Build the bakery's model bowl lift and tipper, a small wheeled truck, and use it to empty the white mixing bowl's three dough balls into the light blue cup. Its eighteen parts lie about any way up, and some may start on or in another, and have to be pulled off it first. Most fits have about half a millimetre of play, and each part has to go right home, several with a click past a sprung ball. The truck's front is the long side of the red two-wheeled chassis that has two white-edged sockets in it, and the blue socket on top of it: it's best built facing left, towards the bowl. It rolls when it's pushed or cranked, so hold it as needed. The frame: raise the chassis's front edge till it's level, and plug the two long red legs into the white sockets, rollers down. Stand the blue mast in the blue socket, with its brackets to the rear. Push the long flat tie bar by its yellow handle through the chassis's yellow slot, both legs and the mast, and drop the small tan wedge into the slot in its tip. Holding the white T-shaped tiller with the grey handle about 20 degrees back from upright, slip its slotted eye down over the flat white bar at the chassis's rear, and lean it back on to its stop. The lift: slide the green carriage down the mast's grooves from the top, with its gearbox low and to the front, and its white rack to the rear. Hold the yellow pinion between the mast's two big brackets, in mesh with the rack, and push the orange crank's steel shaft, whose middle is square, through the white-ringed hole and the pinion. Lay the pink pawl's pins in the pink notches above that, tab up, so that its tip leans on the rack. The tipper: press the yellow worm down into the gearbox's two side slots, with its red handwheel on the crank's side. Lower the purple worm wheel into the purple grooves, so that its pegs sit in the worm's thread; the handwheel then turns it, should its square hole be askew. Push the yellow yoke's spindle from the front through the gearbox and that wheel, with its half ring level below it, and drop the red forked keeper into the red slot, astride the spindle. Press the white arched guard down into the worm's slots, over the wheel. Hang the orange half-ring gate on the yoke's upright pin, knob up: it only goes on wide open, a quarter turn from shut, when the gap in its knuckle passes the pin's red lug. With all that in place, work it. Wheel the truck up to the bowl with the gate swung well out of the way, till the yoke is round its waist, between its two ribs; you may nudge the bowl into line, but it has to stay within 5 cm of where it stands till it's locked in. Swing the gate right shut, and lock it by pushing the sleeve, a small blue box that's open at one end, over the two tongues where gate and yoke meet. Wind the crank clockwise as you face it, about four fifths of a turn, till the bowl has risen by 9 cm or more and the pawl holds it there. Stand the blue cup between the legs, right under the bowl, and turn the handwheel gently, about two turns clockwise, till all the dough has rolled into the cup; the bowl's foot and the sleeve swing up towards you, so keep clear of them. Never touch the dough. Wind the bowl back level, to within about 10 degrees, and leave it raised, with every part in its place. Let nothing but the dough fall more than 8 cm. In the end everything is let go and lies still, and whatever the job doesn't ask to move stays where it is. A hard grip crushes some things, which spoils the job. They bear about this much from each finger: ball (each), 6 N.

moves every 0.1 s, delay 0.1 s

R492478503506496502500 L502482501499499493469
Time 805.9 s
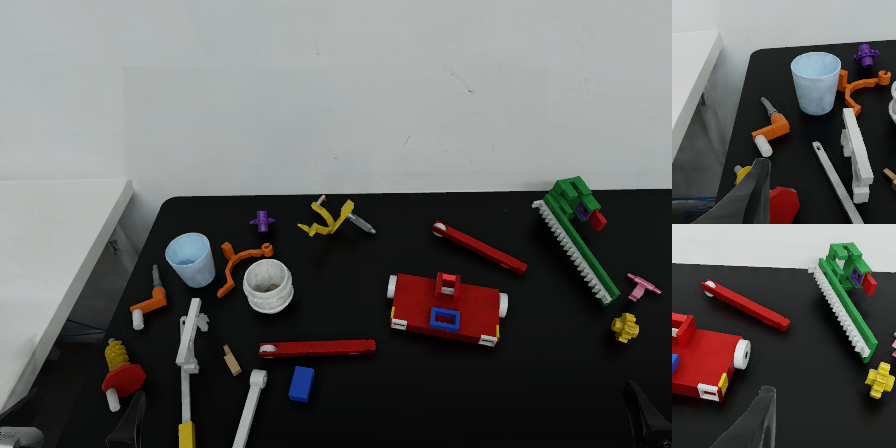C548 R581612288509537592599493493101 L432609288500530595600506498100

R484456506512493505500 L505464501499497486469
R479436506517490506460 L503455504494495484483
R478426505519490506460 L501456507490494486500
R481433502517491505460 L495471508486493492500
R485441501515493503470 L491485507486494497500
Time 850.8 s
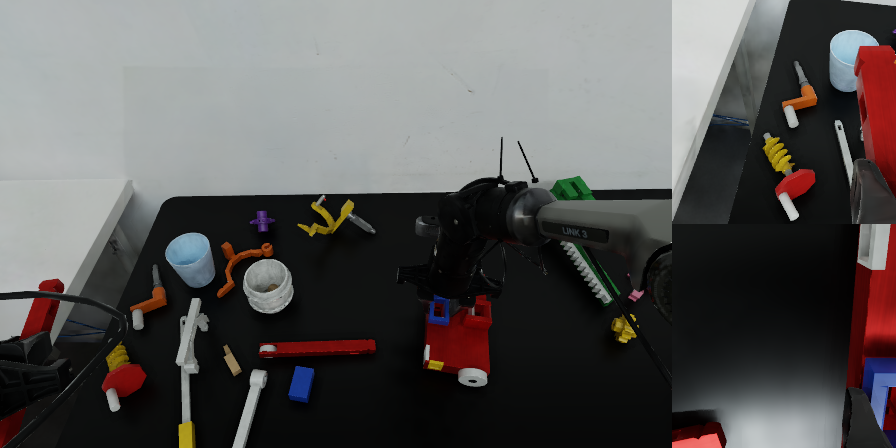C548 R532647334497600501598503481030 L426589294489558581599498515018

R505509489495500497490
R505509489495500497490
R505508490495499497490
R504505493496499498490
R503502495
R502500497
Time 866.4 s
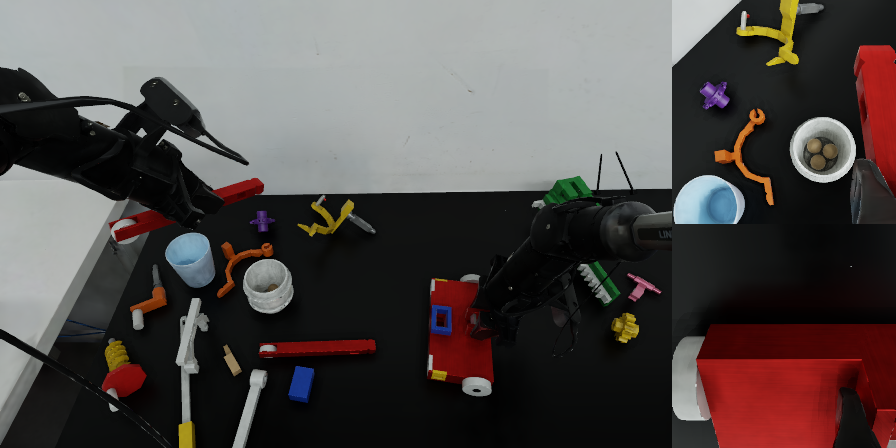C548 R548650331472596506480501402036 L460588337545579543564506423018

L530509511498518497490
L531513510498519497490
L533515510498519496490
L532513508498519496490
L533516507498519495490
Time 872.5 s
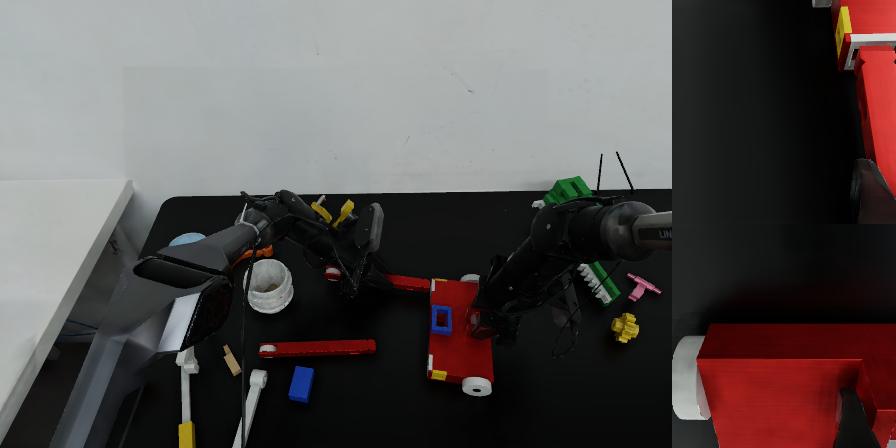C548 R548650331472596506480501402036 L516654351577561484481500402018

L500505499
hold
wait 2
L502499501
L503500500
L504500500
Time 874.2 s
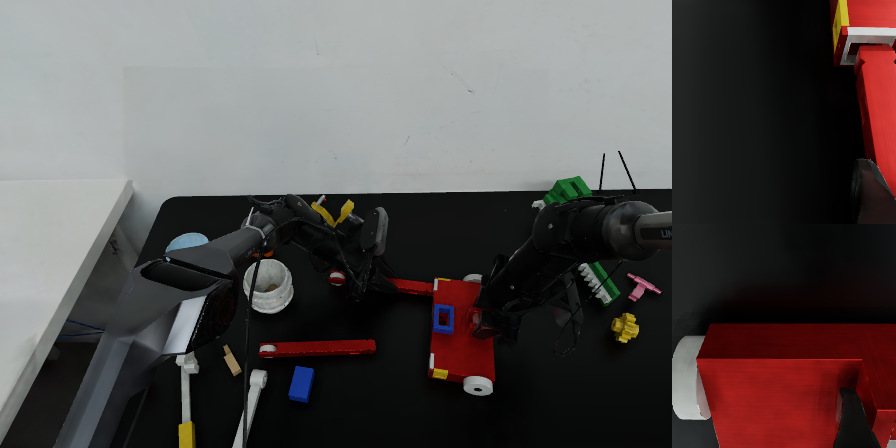C548 R549650331472596507479501402036 L518656350577562484482497402018

R494499500 L519498494
R493500499501497501490 L520498493
R492499499501496501490 L521497492
R492499499501496501490 L523497492
R491499499501496501490 L525497491
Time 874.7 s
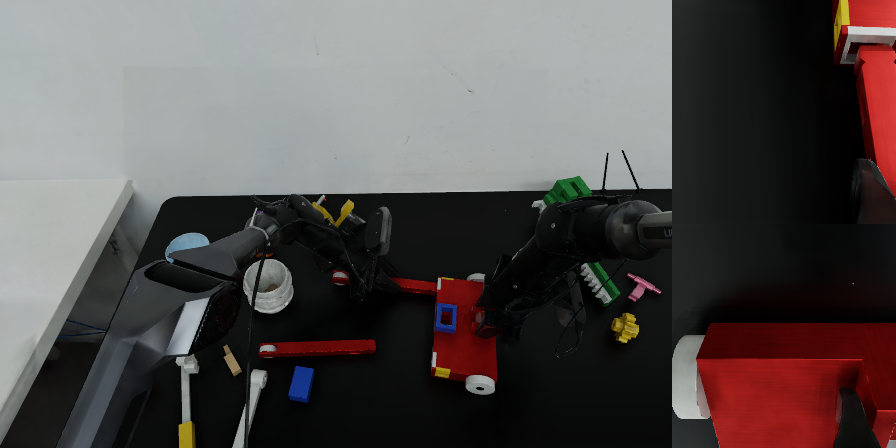C548 R550650331473596507477501403036 L519656350577562485483498401018

R489499499501495501490 L526497489500502498490
R487499498501494501490 L527496488500503498490
R485498498501493501490 L528496486500503498490
R484498498502493501490 L529495485500504497490
R488499499501495501490 L524494485499504497490
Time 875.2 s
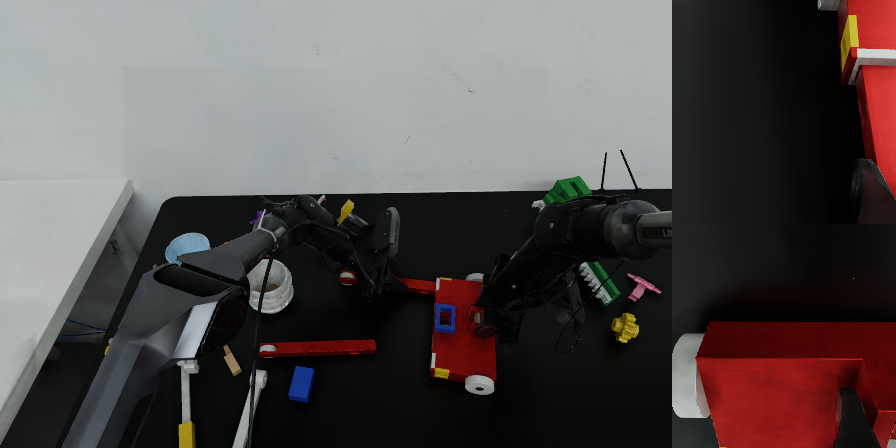C548 R549650331473596507479501402036 L522656350577563486483498401018

R487498500502494502490 L525494484499504497490
R486498499502493502490 L527493483499504497490
R485498499502492502490 L529492482499505497490
R485498499502493502490 L529493482499505497490
R484498499502493502490 L528493481499505497490
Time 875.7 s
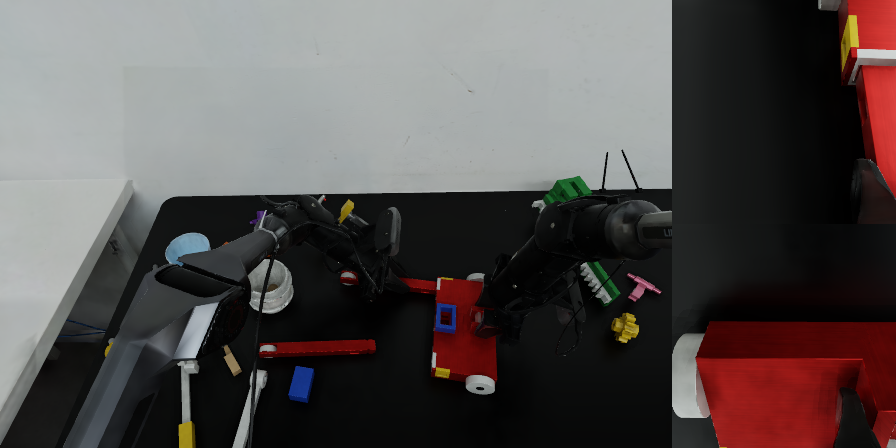C548 R550650331473596507478501402036 L523656350577563486483499401018

R483498498502493502490 L527493481499505497490
R483498498502492502490 L527493481499505497490
R483498498502492502490 L527493481499505497490
R483498498502493502490 L526493481499505497490
R483498498502493502490 L526493481499505497490
R483498498502492502490 L527493481499505497490
R482498498502492502490 L529492480499505497490
R481497498502491502490 L531492478499505497490
R480497498503491502490 L533491477498505496490
R479497498503490502490 L535490476498506496490
R478496498503490502490 L537490475499506496490
R477496498503489502490 L539489473498506496490
R476496498503489502490 L541489472498507496490
R475495498503488502490 L543488470498507496490
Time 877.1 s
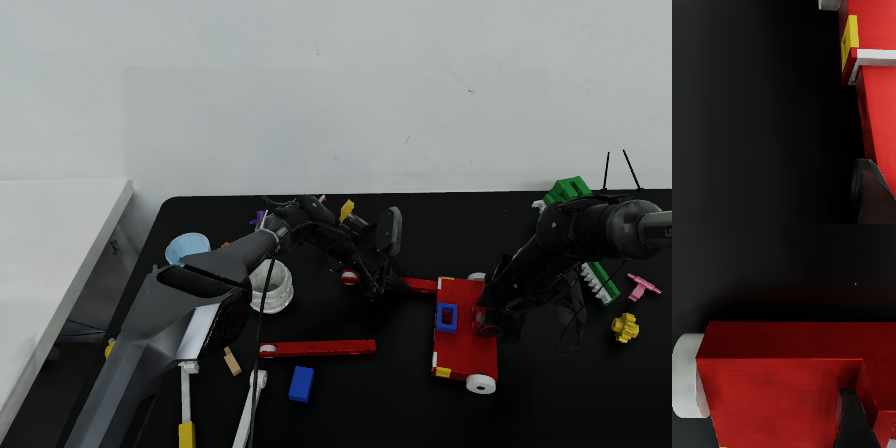C548 R550650331473596507478501402036 L523656350577563486483499401018

R474495498503488503490 L545488469498507495490
R473495497504487503490 L546487467498507495490
R472494497504486503490 L549486466498508495490
R471494497504486503490 L550486465498508495490
R470494497504486503490 L550486465498508495490
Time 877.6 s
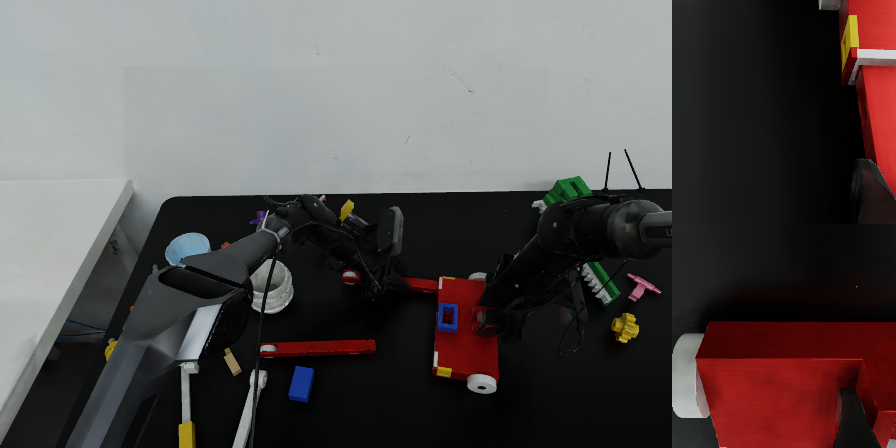C548 R551650332473596507478501402036 L524656350577563486483499401018

R469494497504486503490 L548486465498508495490
R469494497504486503490 L548486465498508495490
R469494497504486503490 L548486465498508495490
R471495497503487502490 L545487467498507495490
R474496497503488502490 L543489470498507495490
R473495497503488502490 L543489470498507495490
R475496497503489502490 L540489472498506496490
R477497497502490502490 L537491474498506496490
R477497497502490502490 L537491474498506496490
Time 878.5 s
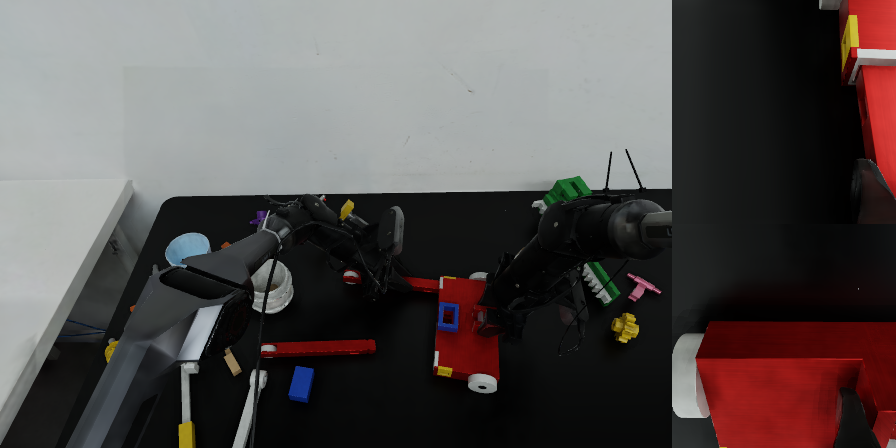C548 R551650332473596507478501403036 L524656351577563486483499401018

R479497497502491502490 L535491476498505497490
R481498497502492502490 L532493478498504497490
R482498497501493502490 L530494480498504497490
R484499497501494501490 L528494482499504498490
R484499497501494501490 L527495482499503498490
R487500497500496501490 L524495484499503498490
R489501497500497501490 L522496486499502498490
R491501497500498501490 L521497487
R491501497 L521497487
R491501497 L521496486499502498490
R491501497 L521497486499502498490
R491501497 L521497486499502498490
R491501497 L521497486499502498490
R490501497 L521497486499503498490
R490501497 L521496486499503498490
R491501497 L521496486499503498490
R490501497500497501490 L519497488499504498490
R490501497500497501490 L517497491499505497490
R489501497500496501490 L514497493499506497490
R489501497500495501490 L512497494499506496490
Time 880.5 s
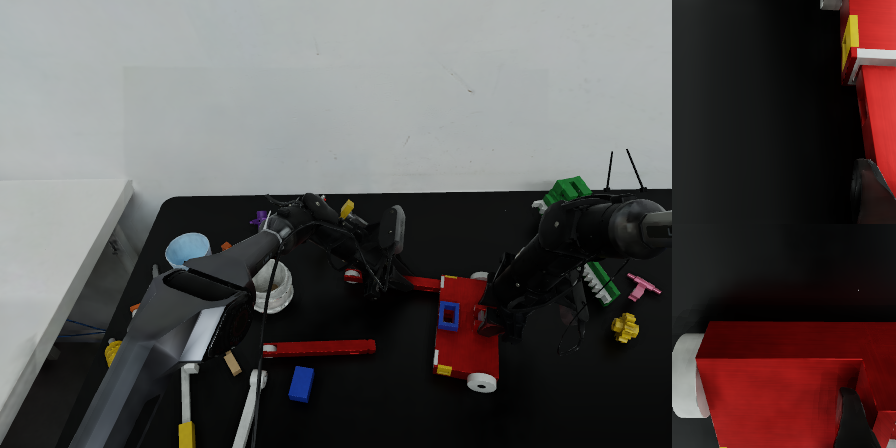C548 R551650332473596508476501403036 L525656351577562486482499402018

R488501497500495501490 L509498495499506496490
R488501496500495501490 L507498496499506496490
R488501496500494501490 L506498497499505497490
R488501496500494501490 L504499499499504498490
R489502496500495501490 L507499497499503499490
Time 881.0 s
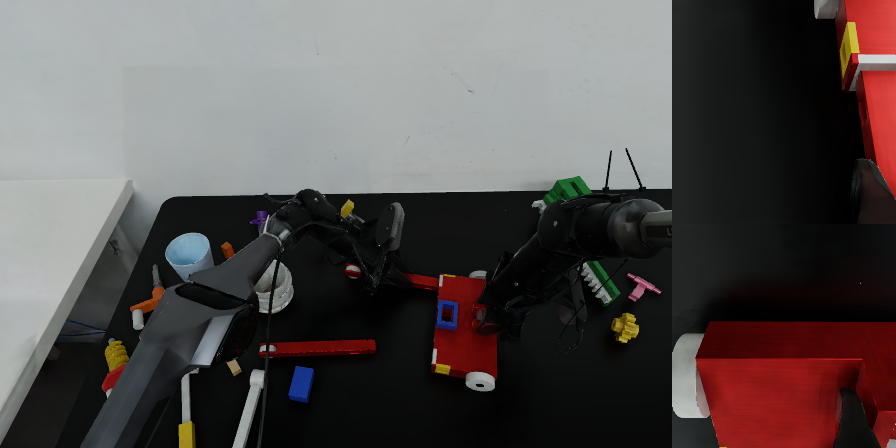C548 R550650332472596508476501403036 L525655352578560481476499403018

R490502496500495501490 L511499496
R492502496500495500490 L514499495
R493502496500495500490 L517499495
R493502496500496500490 L519498494
R493501495500495500490 L521498492
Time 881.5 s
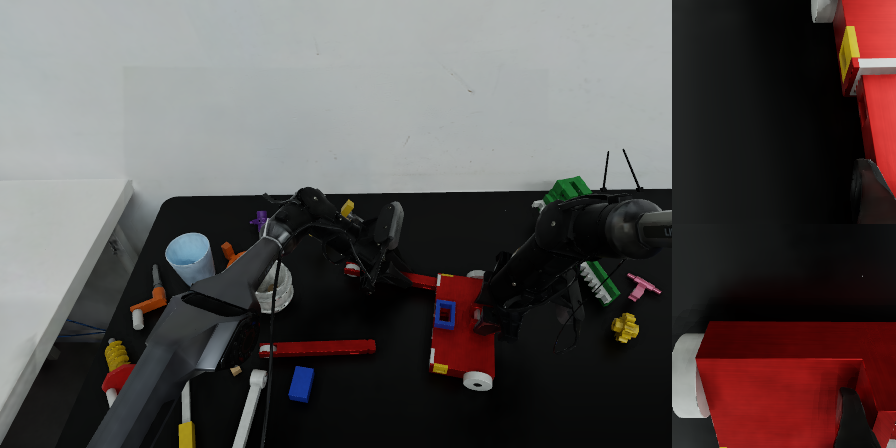C548 R550650333472596509476502403036 L524655353578559479475500403018

R492501495499494500490 L523498490
R491500494499493500490 L524497488498501499490
R489500494500492500490 L525497486497502498490
R488500494500492500490 L527496485498503498490
R487499493500491501490 L529495483498503498490
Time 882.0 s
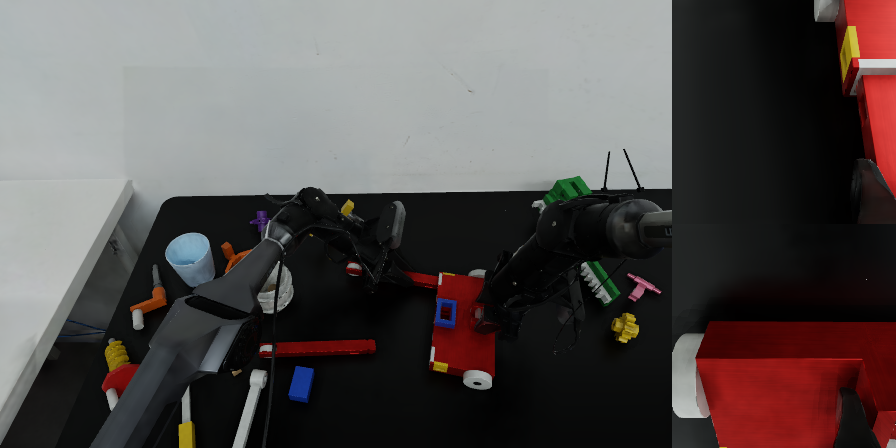C548 R550650333472596509475502403036 L525655353578560480476500403018

R486499493500490501490 L530495482497503498490
R485499493500490501490 L532494480497504498490
R483499493501489501490 L534494479497504497490
R482498493501488501490 L536493478497504497490
R481498493501488501490 L538492476497505497490
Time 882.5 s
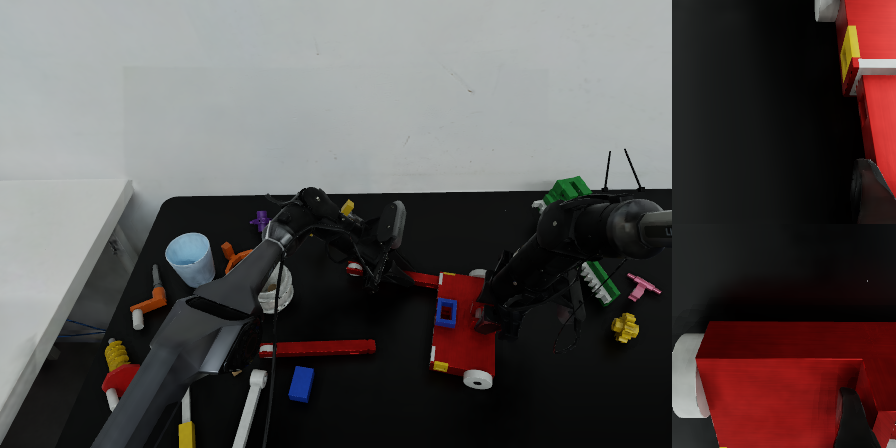C548 R550650333472596509475502403036 L525655353578560481476500403018

R480498493501487501490 L539492475497505497490
R479497493501487501490 L541491473497506497490
R478497493502486501490 L542491472497506497490
R477497493502485501490 L544490470497506496490
R476496493502485501490 L546490469497507496490
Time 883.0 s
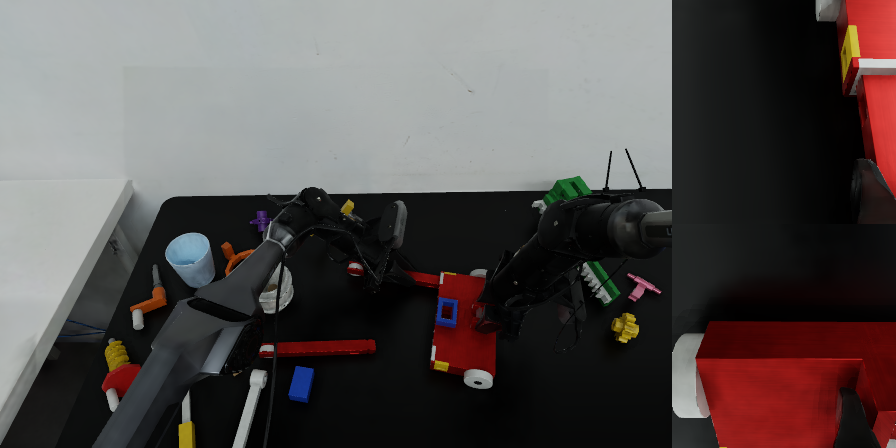C548 R551650333472596510474502403036 L526655353578560481476500403018

R474496493502484501490 L548489467497507496490
R473496493502484501490 L549488466497507496490
R472496492503483501490 L551488464497508495490
R471495492503482501490 L552487463497508495490
R470495492503482502490 L554487461496509495490
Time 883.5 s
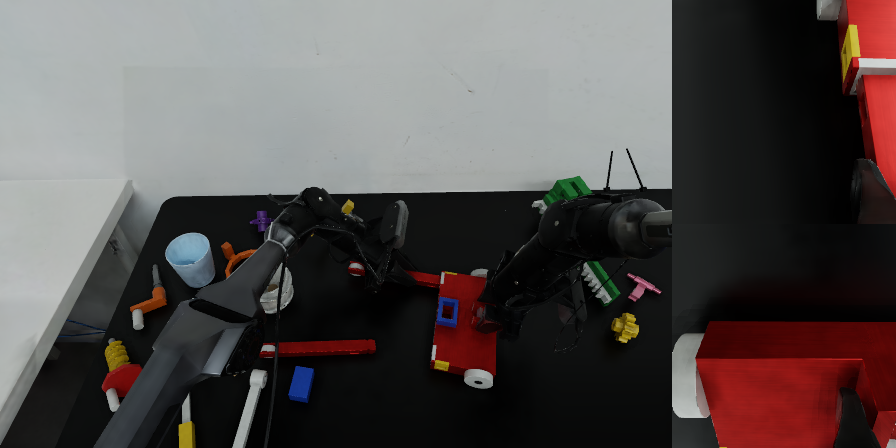C548 R551650333472596510474502404036 L526655353578560482477500403018

R470495492503482501490 L554487461496509495490
R470495492503481501490 L553487461496509495490
R470495492503482501490 L553487462496509494490
R470495492503482501490 L553487462496509494490
R472496492503483501490 L550488464497508495490
R474497492502484501490 L547489467497508495490
R476497492502485501490 L545490469497507496490
R478498492501486501490 L542491471497507496490
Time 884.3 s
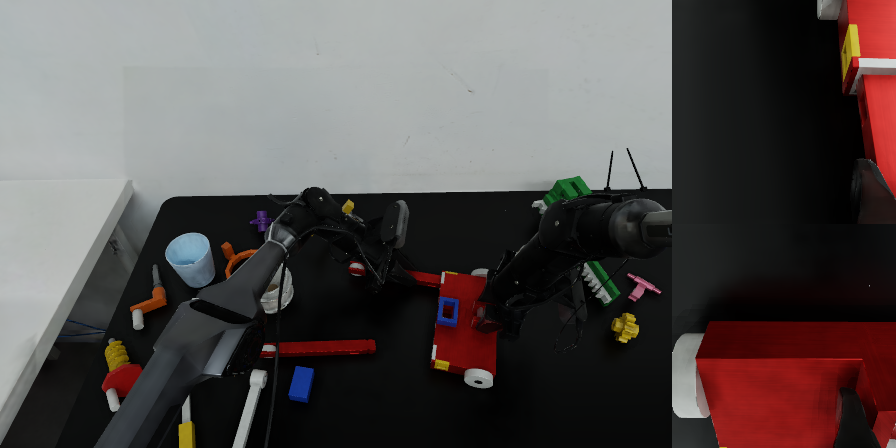C548 R551650333472596510474502404036 L526655353577561482477500403018

R477498492501486501490 L542491471497507496490
R479498492501487501490 L540492473497506496490
R481499492500488501490 L537494475497506497490
R481499492500488501490 L537494475497506497490
R482499492500488500490 L535494477497505497490
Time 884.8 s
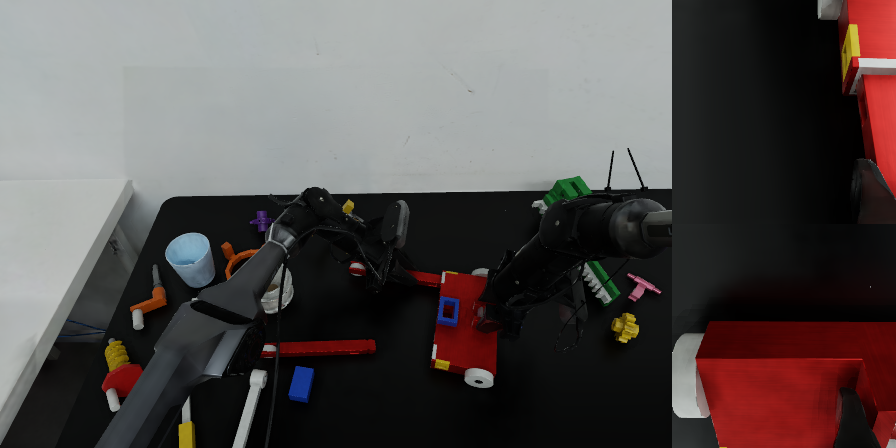C548 R551650333472596510473502404036 L527655354578561482477500403018

R484500492500489500490 L533495479497503498490
R484500491500490500490 L532495480497503499490
R487501491499491500490 L530496481497502499490
R490502491499493500490 L528497483498501500490
R491502491498494500490 L526498484
R490502491498493500490 L527497484
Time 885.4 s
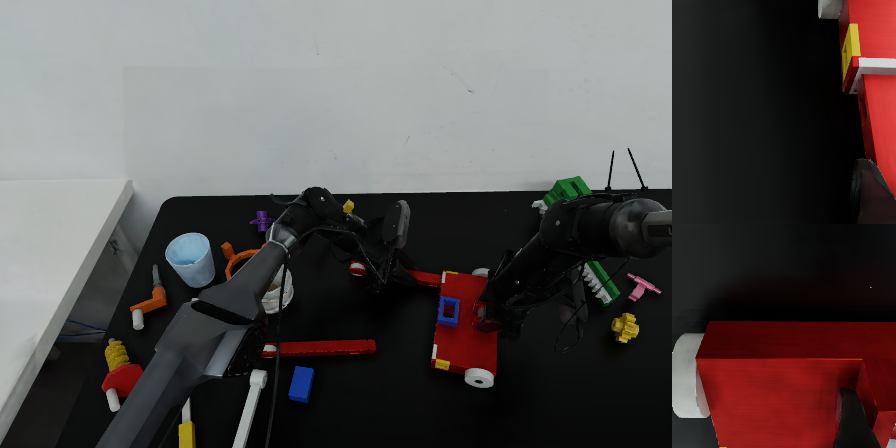C548 R551650333472596510473502404036 L527655354577561482477500403018

R490502491498493500490 L527497484
R490502491498493500490 L527497483
R490502491498493500490 L527497484
R490502491498493500490 L527497484
R490502491498493500490 L527497484
R490502491498493500490 L527497484
R490502491498493500490 L527497484
R490502491498493500490 L524497485497501499490
R489502491498493500490 L522497487497502498490
R489502491499493500490 L520497489497503498490
R489502491499493500490 L517497489499502497490
R489502491499493500490 L517497488498502497490
R489501491499493500490 L518498488499502498490
R489502491499493500490 L518498488499502498490
R489502491498493500490 L518498488499502498490
R489502491499493500490 L518498488498502498490
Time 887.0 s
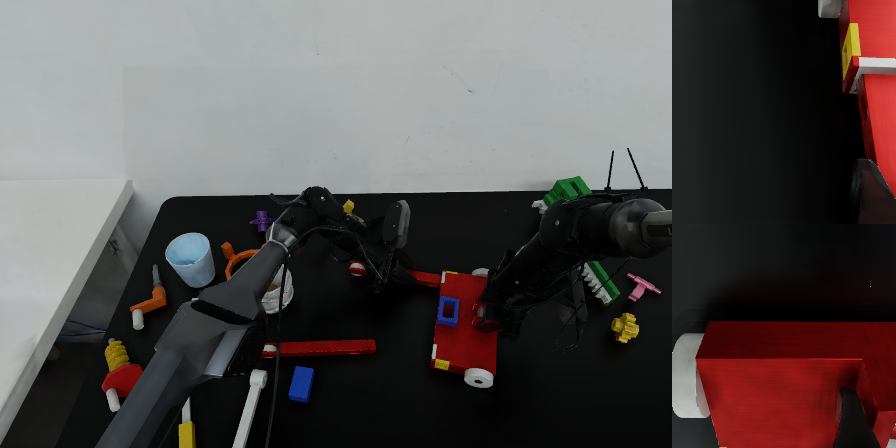C548 R551650333472596510473502404036 L527655354577561482477500403018

R490502491499493500490 L519497488499502497490
R490502492499493500490 L519497488499502497490
R490502492499493500490 L519498489499502498490
R490501492499492500490 L517498490499502497490
R490501492499492500490 L515497492498503497490
R490501492499492500490 L512497493499503497490
R489501492499492500490 L510498493500502496490
R489501492499492500490 L510498493500502497490
R490501492499493500490 L512498494499501497490
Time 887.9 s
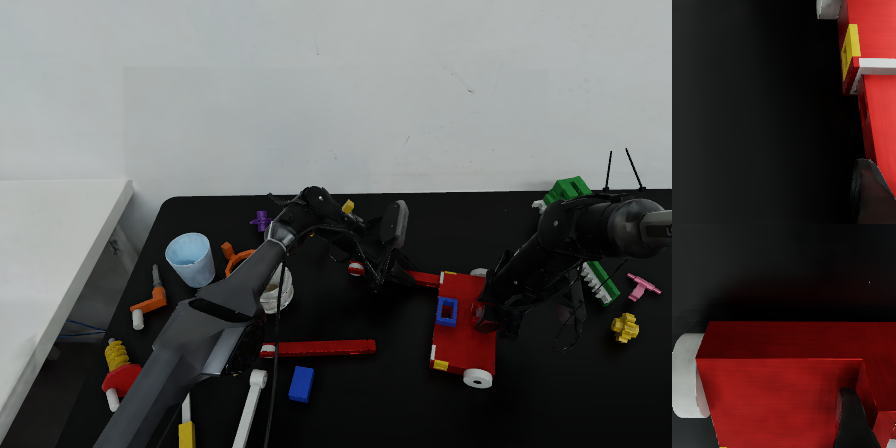C548 R550650333472596510474502403036 L526655353577561481476501403018

R492502492499494500490 L514498494
R493501492498494500490 L514498494
R493502492498494500490 L514498494
R493502492498494500490 L513498494
R493502492498494500490 L513498494
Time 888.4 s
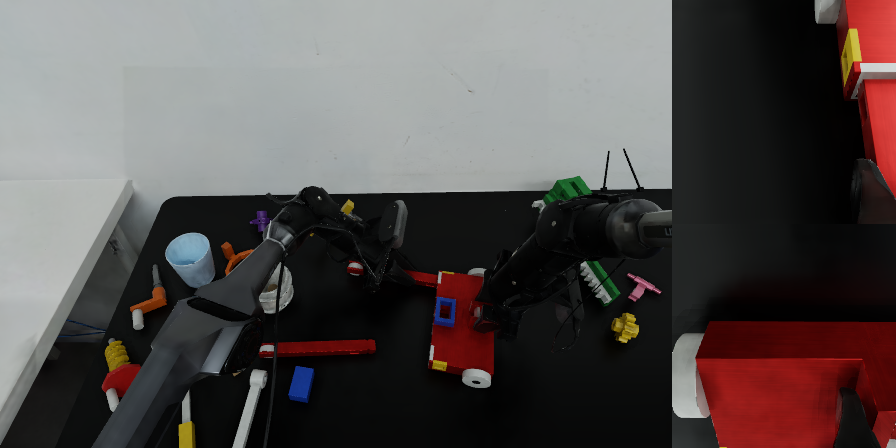C548 R550650333472596510475503403036 L526655353578560481476501403018

R493502492498494500490 L513498494
R493502492498494500490 L513498494
R493502491498494500490 L510498495
R493502492498494500490 L508498497499501498490
R493502492498494500490 L511498496
R493502492498494500490 L514498495
R493502491498494500490 L517498494
R493502491498494500490 L520498494
R492502491498494500490 L521497492
R491502490498493500490 L522497490498502498490
R490501490498492500490 L523496489498503498490
R489501490498491500490 L524496487498503498490
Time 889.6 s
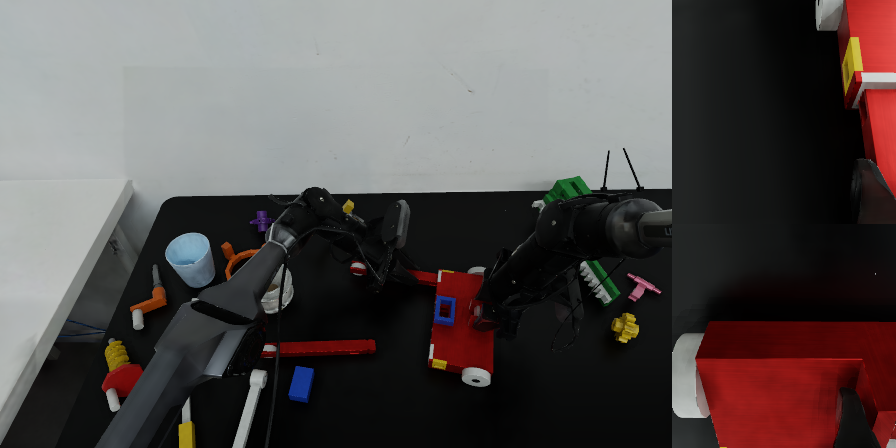C548 R550649334472595511475504403036 L527655353578560482476502403018

R488501490499491500490 L526495486498503498490
R487500490499491500490 L528494485498504497490
R486500490499490501490 L530494483498504497490
R485500490499489501490 L532493482498504497490
R484500490499489501490 L534493481498504497490
R484499490500489501490 L536492479498505497490
R483499490500489500490 L537492479498505497490
R484499492500489500490 L535491478499503496490
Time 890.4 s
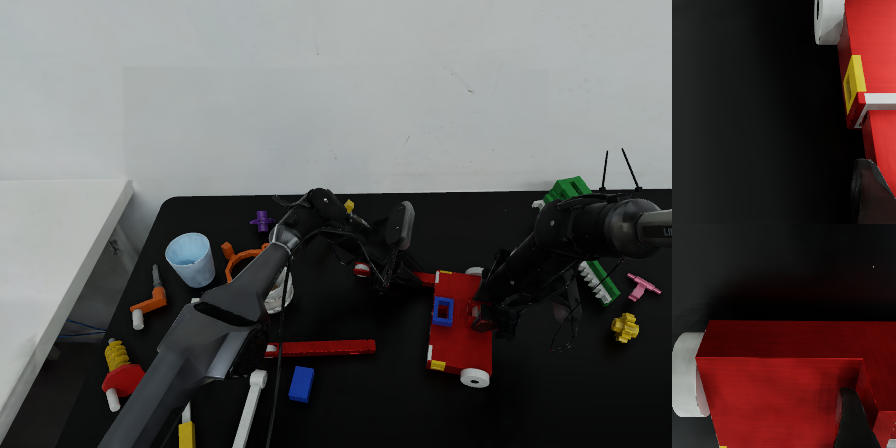C548 R549649334471595510476503403036 L529655352578560481476501403018

R485499492500489500490 L534491479499503496490
R486499492500489500490 L533491480499503496490
R486499492500489500490 L533492480499503496490
R486499492500489500490 L533492480499503496490
R486499492500489500490 L533491480499503496490
R486499492500489500490 L533491480499503496490
R486499492500489500490 L533492480499503496490
R486499492500489500490 L533491480499503496490
R486499492500489500490 L532491480499503496490
R486499492500489500490 L532492480499503496490
R485499492500488500490 L535491479499503496490
R484498492501488500490 L537490477499504496490
R483498492501487500490 L539489476499504495490
R482498492501487500490 L541489474499504495490
R481498492501486500490 L543488473499505495490
R480497492502486500490 L545487471499505495490
R479497492502485501490 L547487470498505495490
R479497492502485501490 L549486468498505494490
R479497492502485500490 L548486469498505494490
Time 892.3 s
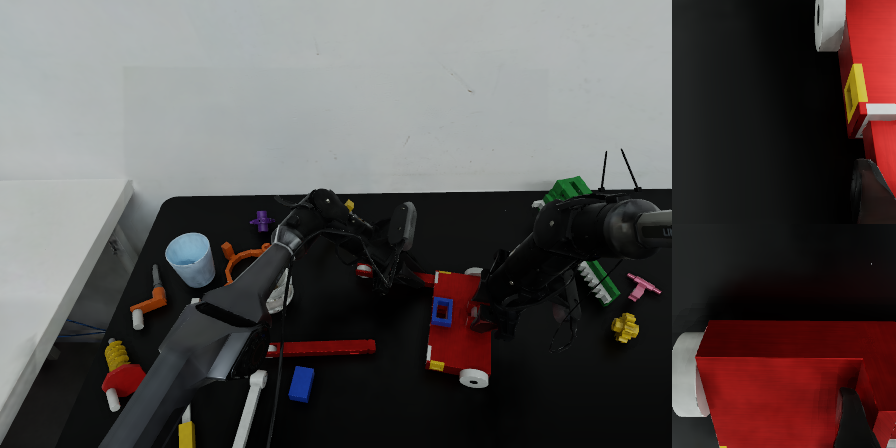C548 R548649333471595510477503403036 L530655352578560481476501403018

R480497493502485500490 L544487471499506495490
R480497493502485500490 L544487471499506495490
R480497493502485500490 L544487471499506495490
R482498492501486500490 L541488473499505495490
R484499492501487500490 L538489476499505495490
R484498493501487500490 L538489476499505495490
R486499493501488500490 L535490478499504496490
R488500492500489500490 L533492481500503496490
R488500492500489500490 L532492481500503496490
R489500492500490499490 L530493483500503497490
R491501493499492499490 L527494485500502497490
R491501493499492499490 L527494486500502497490
R493501492499493499490 L525495488
R494502492499493499490 L523495489500501498490
R495502493498494499490 L521496490
R497503492498495499490 L519497492500500499490
R500503492497497499490 L517498494501499499490
R502504492497498499490 L516498495501499500490
R501504492497498499490 L516498495
R501504492497497499490 L516498495
R501504492497497499490 L516498495
R501504492497497499490 L516498495
R501504492497497499490 L516498495
R500504492497497499490 L516498495
R500504492497497499490 L515498495
R500504492497497499490 L515498495
R501504492497497499490 L508499497502498500519
R500504492497497499490 L505500496502498500519
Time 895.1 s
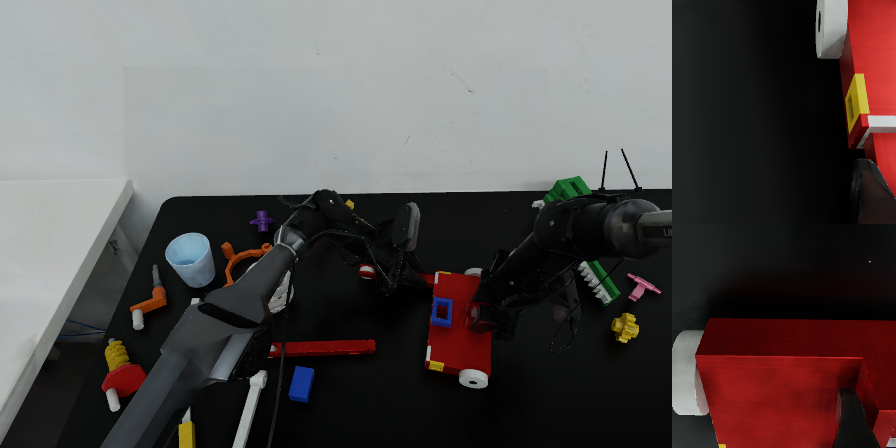C548 R548649333471595510477503403036 L531655351578560481476500403019

R501504493497498499490 L496501498504497499515
R503504495 L492505501505497500500
R503503496 L494505502504498500500
R504503496 L487500505
R504503497 L480495507
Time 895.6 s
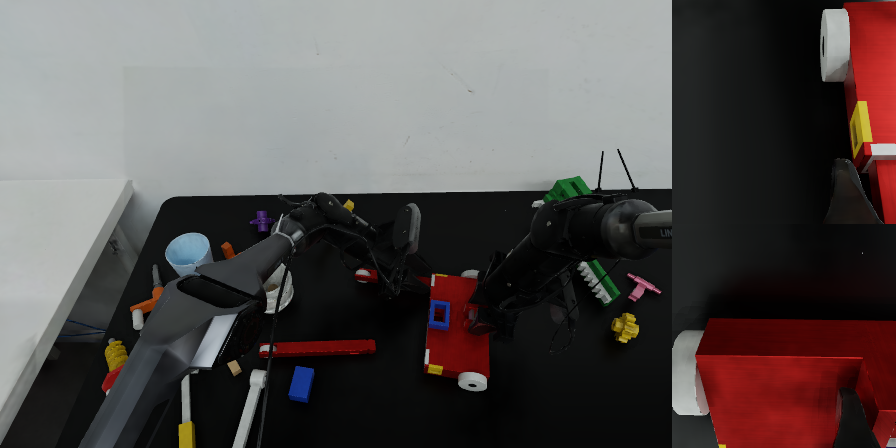C548 R547649332470595508479502402036 L531653350580559485479504402035

R504503497 L474491507
R503503497 L470490508
R503503498 L469495503498496509500
R503503498 L470501499497492515500
R503502498 L466506492496489520500
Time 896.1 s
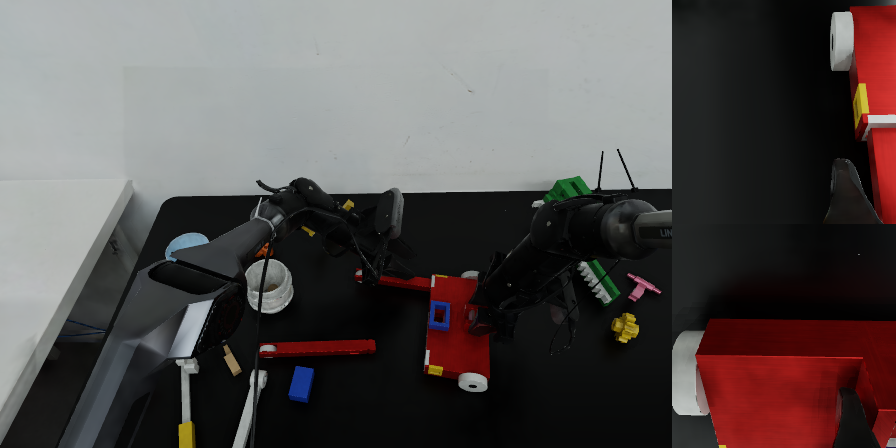C548 R547649332471595508479501402036 L524646353579560488482504402035

R502501499 L464508489498487522500
L461509483499488522500
L459508478500490522500
L465509481501493518500
L465509479502494516500
